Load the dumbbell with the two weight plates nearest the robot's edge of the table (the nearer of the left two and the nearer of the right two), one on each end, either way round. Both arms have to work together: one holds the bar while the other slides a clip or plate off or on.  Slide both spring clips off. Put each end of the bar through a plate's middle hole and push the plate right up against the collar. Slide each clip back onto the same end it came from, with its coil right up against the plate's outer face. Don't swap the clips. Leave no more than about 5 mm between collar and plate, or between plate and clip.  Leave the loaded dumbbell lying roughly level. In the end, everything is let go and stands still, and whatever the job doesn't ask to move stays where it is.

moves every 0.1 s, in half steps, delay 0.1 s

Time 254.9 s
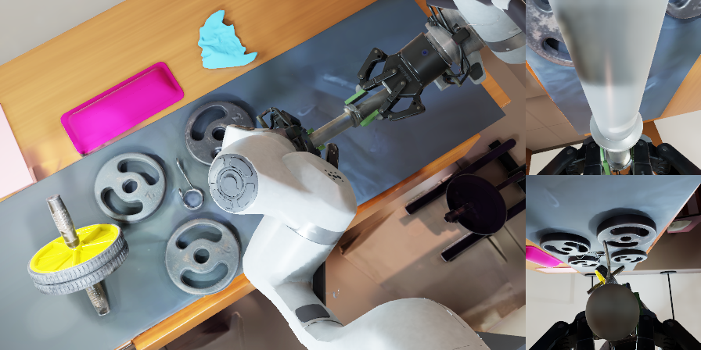C575 R540708331431558457552499415038e610600265 L522712320535584542448481583028e539607194

R500500500500498500463
R500500500500500500463
R500500500500500500463
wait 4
R509500504505494493490
R516502509508488486490
R521500511506486492490
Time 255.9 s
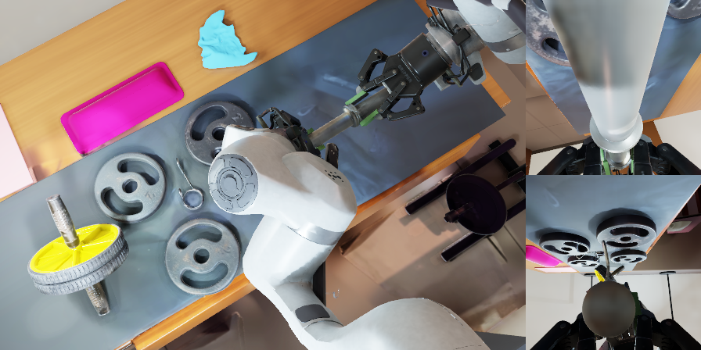C575 R540709331431558457553499415037e610600265 L522712320535584542448481583028e539607194

R525500517501488498490
R526500520497500501490 L496500500
R531502524495510502490 L494502499
R535506530498516499490 L492504499
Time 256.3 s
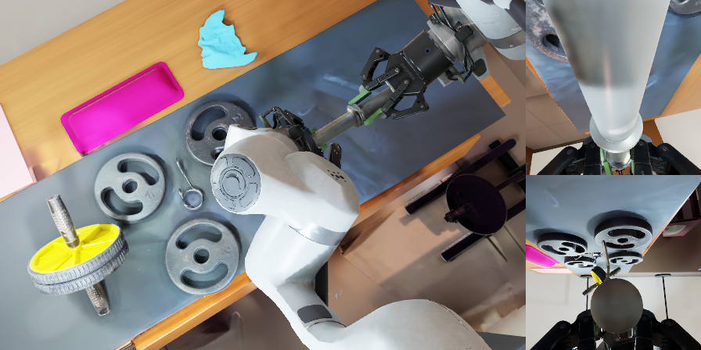C575 R542708331433559455555500417037e610600265 L523712320536583542448481583028e539607194

R538508534502522494490 L487506499
R540506534506516492490 L487506501
R535502530507506488490 L487506501
R533498529507494490490 L487506501
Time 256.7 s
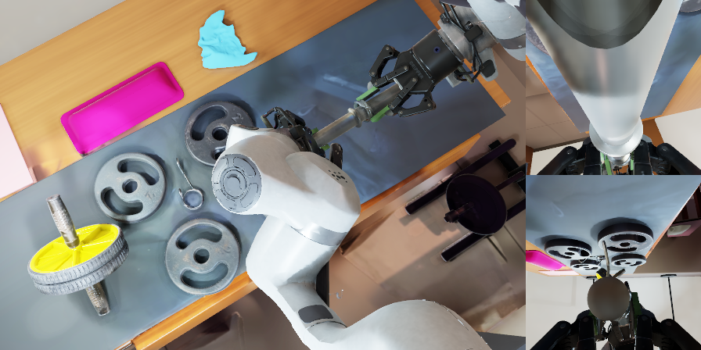C575 R546709334431560459551500414037e611599266 L523712320536583542448481583028e539607194

R536498527504482491490 L489506500
R538500527499482497490 L493504501
R538502527494484504490 L497502503
R539508530493496506490
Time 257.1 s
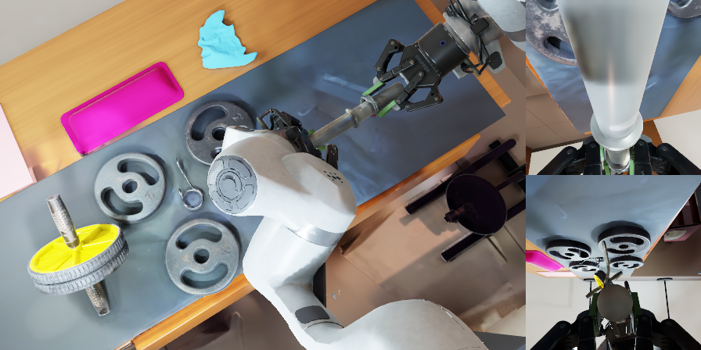C575 R548707335433561458554501416037e612599266 L522712320536583542448481583028e539607194

R542514533494508504490 L497504501
R543514538498516499490 L493504501
R543512542502522494490 L487504501
R548510545507516490490 L485504500
